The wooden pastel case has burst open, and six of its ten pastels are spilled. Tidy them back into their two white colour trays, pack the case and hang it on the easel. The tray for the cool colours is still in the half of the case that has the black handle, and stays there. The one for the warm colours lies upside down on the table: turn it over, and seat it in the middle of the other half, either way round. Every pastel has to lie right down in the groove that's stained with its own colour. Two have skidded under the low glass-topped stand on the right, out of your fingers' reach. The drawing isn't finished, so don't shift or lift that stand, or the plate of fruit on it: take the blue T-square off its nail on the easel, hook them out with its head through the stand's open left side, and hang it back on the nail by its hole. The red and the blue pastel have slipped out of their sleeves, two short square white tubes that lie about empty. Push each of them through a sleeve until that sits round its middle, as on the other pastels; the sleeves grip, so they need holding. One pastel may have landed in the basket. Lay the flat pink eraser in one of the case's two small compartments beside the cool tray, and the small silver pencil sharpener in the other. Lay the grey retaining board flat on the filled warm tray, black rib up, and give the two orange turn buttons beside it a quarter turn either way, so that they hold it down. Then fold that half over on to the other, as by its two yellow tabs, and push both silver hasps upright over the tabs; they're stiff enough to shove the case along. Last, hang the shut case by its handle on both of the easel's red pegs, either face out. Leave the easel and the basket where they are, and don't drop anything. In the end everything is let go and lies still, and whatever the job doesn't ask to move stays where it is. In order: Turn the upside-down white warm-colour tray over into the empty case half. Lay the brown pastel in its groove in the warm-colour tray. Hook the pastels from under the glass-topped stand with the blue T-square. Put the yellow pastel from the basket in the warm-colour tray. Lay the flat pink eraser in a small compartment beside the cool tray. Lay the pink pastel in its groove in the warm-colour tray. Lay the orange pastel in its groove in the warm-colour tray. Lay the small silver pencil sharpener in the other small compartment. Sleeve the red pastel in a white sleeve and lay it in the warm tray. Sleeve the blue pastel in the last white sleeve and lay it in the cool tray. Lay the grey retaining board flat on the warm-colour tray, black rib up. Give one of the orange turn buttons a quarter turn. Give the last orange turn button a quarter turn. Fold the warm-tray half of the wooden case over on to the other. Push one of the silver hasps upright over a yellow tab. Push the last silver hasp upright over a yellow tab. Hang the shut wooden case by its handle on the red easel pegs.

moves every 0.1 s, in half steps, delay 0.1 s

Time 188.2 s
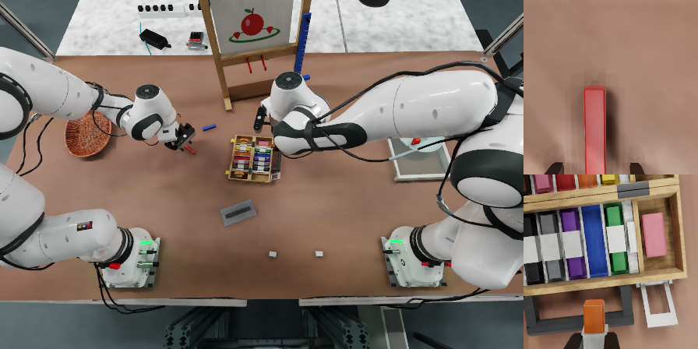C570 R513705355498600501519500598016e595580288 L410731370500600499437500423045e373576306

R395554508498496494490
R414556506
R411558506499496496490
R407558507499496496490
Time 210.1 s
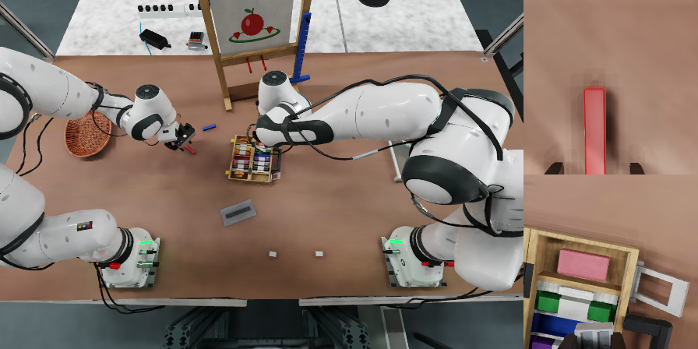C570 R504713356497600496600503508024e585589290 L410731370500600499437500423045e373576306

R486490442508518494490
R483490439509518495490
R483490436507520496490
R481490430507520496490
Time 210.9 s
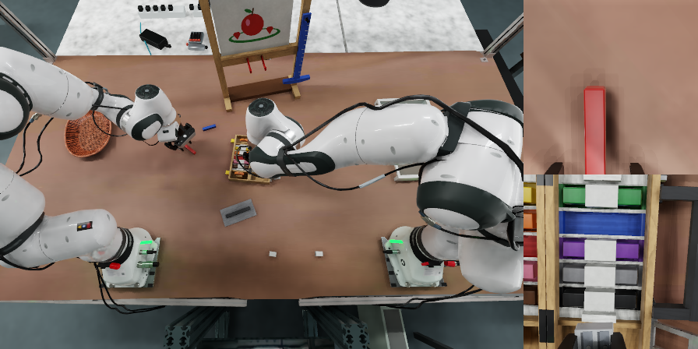C570 R496713334498600496600502494024e584585281 L410731370500600499437500423045e373576306

R495510478507514496490
R497508490507512496490
R497510497507508496490
R497514505509506498490
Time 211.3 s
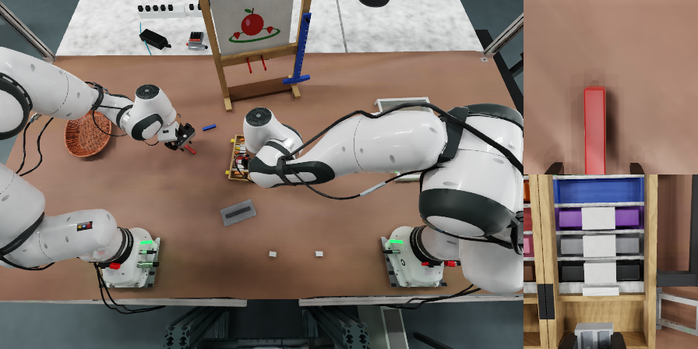C570 R495715329498600496599501490023e583585279 L410731370500600499437500423045e373576306

R498518510509506498490
R498520510509506498490
R495520509507504496490
R493522511507504496490
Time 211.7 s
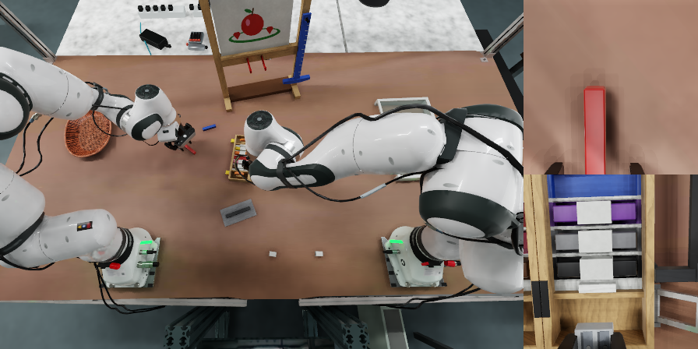C570 R496717329498600497599501489023e583585279 L410731370500600499437500423045e373576306

R490524513506504498490
R490522513507504499490
R490518513507504499490
R490514513506504498490
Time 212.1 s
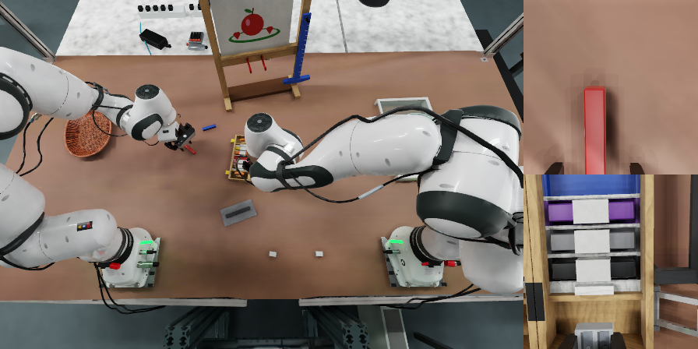C570 R496719329498600497599501489023e582586279 L410731370500600499437500423045e373576306

R490510510506504498490
R489508512506504498490
R489506512506504498490
R489506512506504498490
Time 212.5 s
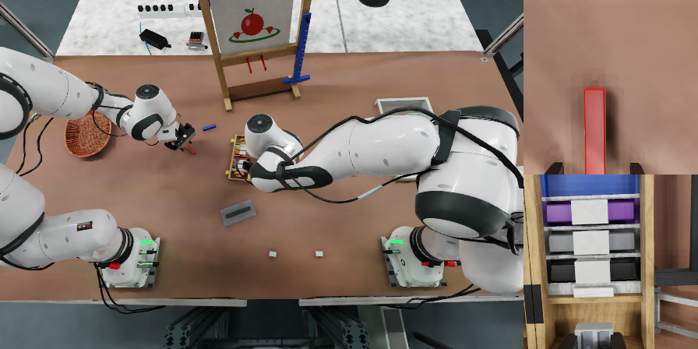C570 R496719329498600498599501489023e582587279 L410731370500600499437500423045e373576306

R490506513
R492504512
R496502511
R498500507
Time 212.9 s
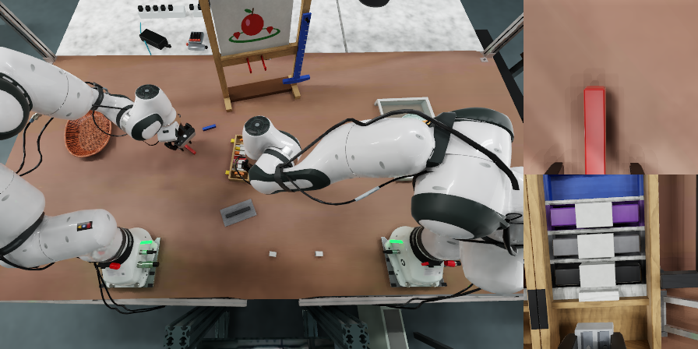C570 R495720330499600500599501487024e581587279 L410731370500600499437500423045e373576306

hold
hold
R503496497
R503498497
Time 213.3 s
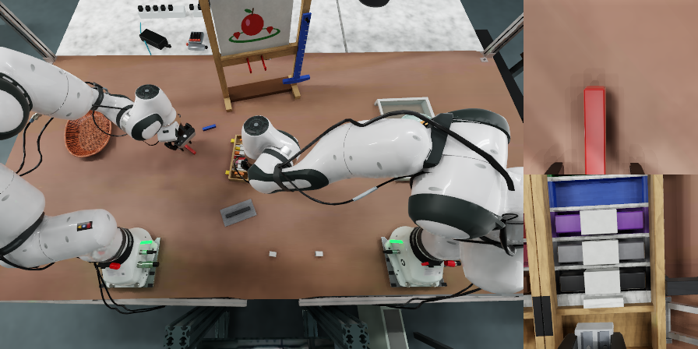C570 R495720330499600500599501487024e580588279 L410731370500600499437500423045e373576306

R505498496
R505498496
R505498496
R505498496
R503498497
R507502496
R513508497499498498490
R513516497
R512524498
R509524498
R504526499
R501526502
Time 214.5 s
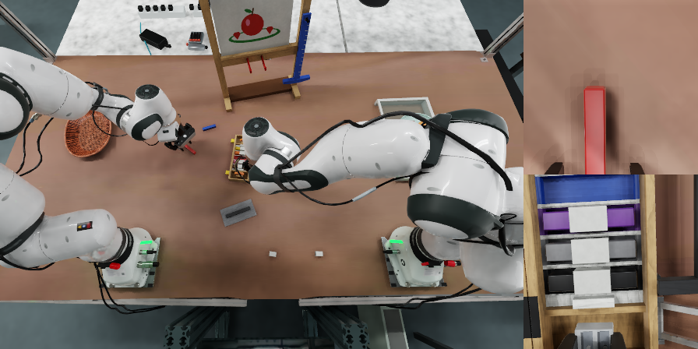C570 R496723330501600500599499487024e580589279 L410731370500600499437500423045e373576306

R498526501
R497522503
R494522502
R494524502
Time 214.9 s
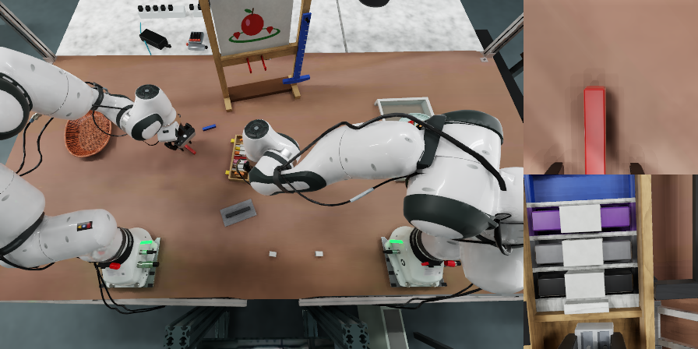C570 R497725330502600500599498487024e579590279 L410731370500600499437500423045e373576306

R493520501
R493516501
R491512502
R490510500499498506490
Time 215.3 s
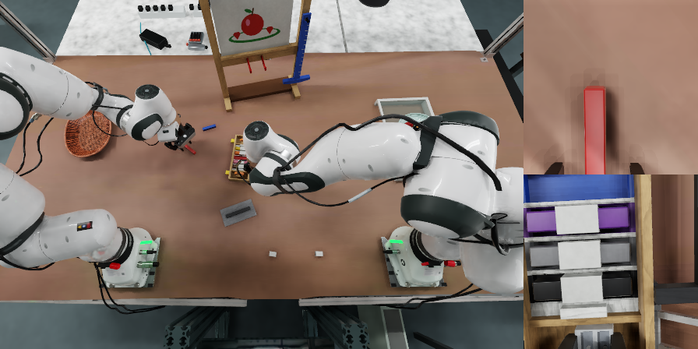C570 R497726330502600500599498487024e578590280 L410731370500600499437500423045e373576306

R493508501
R496506501
hold
hold
